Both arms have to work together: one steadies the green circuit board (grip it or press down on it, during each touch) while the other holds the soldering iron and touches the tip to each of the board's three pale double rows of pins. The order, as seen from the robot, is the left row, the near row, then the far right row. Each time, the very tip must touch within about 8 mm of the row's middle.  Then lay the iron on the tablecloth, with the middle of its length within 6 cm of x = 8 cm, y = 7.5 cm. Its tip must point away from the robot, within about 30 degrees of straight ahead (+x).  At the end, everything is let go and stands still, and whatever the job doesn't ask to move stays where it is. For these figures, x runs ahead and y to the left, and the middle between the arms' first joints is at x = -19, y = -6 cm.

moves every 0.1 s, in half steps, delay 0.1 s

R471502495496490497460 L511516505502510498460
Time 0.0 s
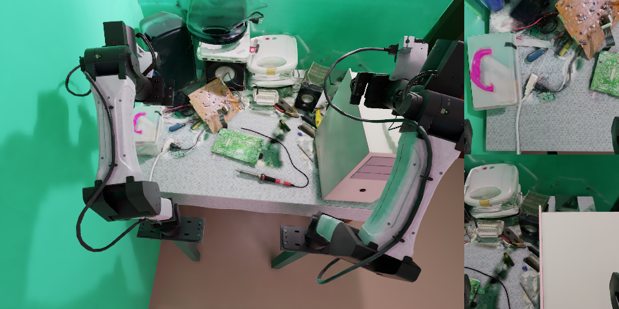C560 R588608360504555584600500495098 L452634370503587549600500494098

R444504491493480495460 L521532508505518495460
R399514480487464490476 L538556515509534493460
R373520469482454486495 L553564522517546490460
R366540460482450482500 L564564530525556487460
R380556456482452482500 L569564538529560486469
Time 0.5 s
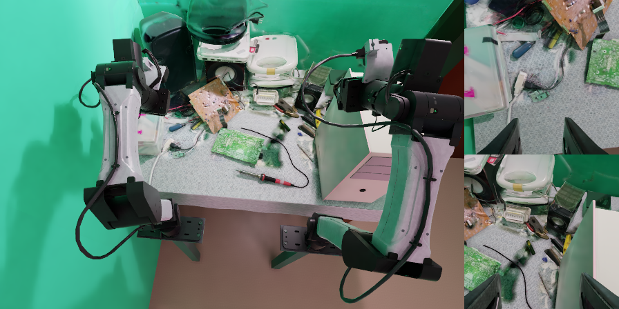C560 R570611359487560579598497519055 L456647370512588546598496481024

R402590460479456480500 L574560541530564484484
R417612468477456481500 L576558543532564484500
R437628477479454480500 L576556541534564484500
R448628484484450482500 L576558541534566484500
R460628489488444483500 L576562541532566482500
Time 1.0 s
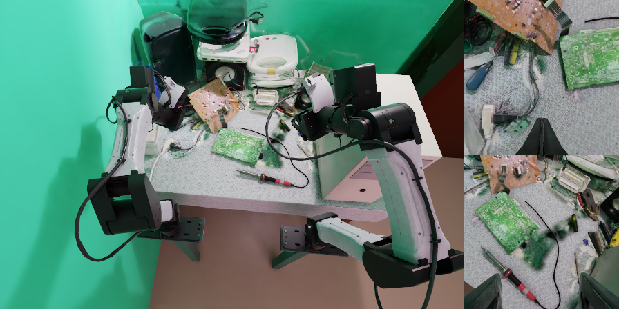C560 R550633351471576559585492551055 L467665374536582545586490449000

R464628488490436487500 L575566539530566482500
R471630489491432491500 L575566535530566482500
R477632491489430493500 L577564533530564480500
R479632492489430493500 L576564531532564480500
R479636492487428494500 L576566529532564478500
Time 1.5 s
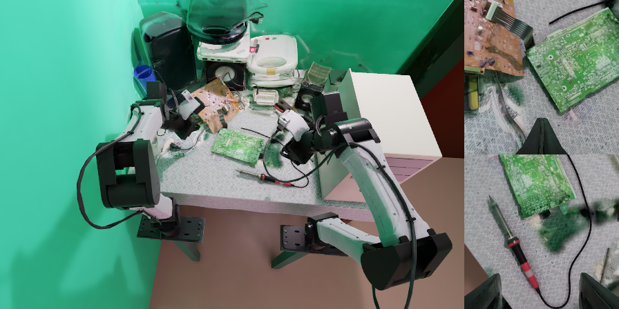C560 R547664347464587534562495578055 L479682380558573535561489422000

R481620492491434495500 L567556522528558480500
R483602494494440499500 L561546519526552481500
R485570496498452500500 L550528512524542483500
R488552497498462502500 L542514511520534483500
R487526495498476504500 L529496511516524486500
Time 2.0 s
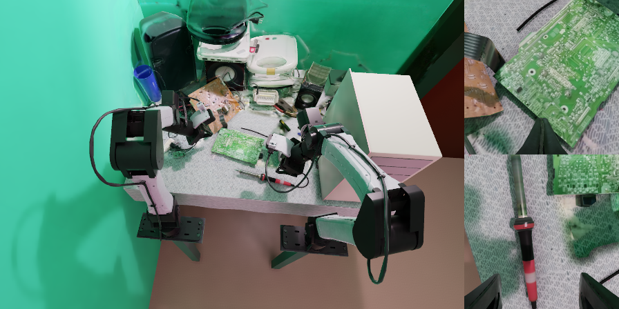C560 R546688346463592512532500595055 L488697383572566522535493407000

R489510493499486506500 L521486508513516488500
R491502489497492506500 L517484504509512491500
R492500487495494507500 L516486500505510491500
R492502483493494507500 L516486498503508490500
R492502483493496507500 L514488498503506490500
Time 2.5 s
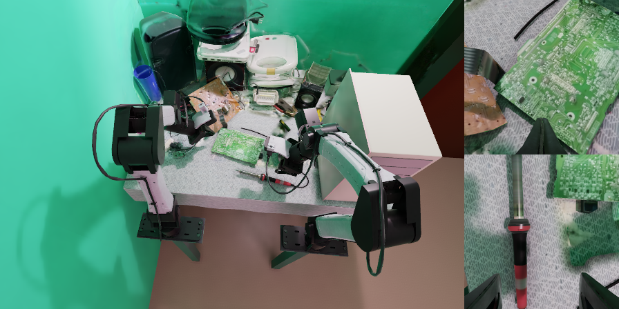C560 R546690347462592512525497597055 L489697384574564521529498404000

R494502485493498505500 L512492497501506492500
R497502488494498503500 L508496497499504494500
R499500492 L504498498
R501502494
R502500496
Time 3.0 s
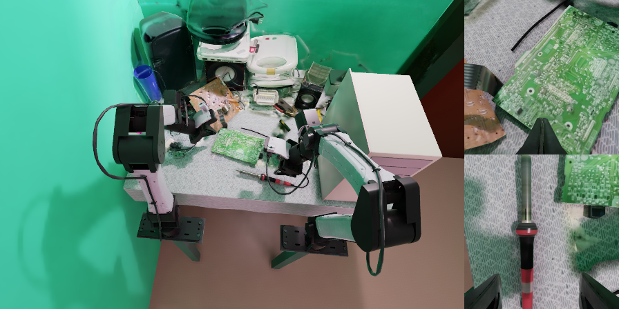C560 R544690346459591510523500597055 L491696384577560520526498404000

hold
hold
hold
hold
hold
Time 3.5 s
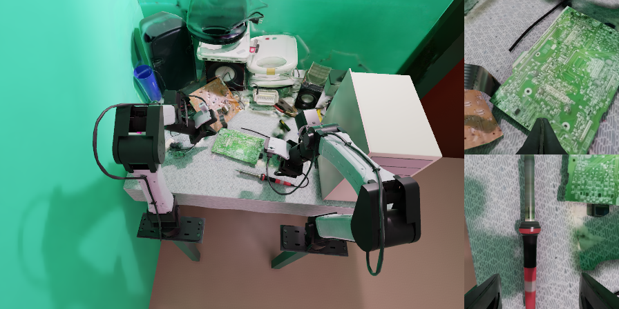C560 R545690345459591509523501597055 L491696384578560519526497403000

R499522494500502500490 L512522501
R498546486500502500490 L526542501
R496570482500502500494 L532554498
R495574489 L530556496
R493562505508504501500 L512544503500494502500
R492554515510504501500 L503534510502492504500
